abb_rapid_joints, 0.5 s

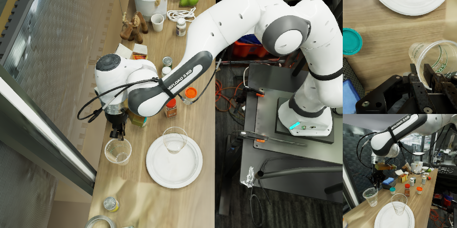R joints -1 41 28 -85 -6 125 20, 664 304 131, -3 24 -97, -5 97 24, 15. Camera 406 638 1105, 9 -42 -90, -98 -22 0
MoveAbsJ [-1.0,40.7,28.1,-85.3,-5.8,125.5,20.0], vmax, fine, tool0;
g_MoveTo 14.6;

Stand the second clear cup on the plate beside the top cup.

MoveAbsJ [-0.9,41.0,28.0,-86.0,-6.0,127.4,20.3], vmax, fine, tool0;
g_MoveTo 15.2;
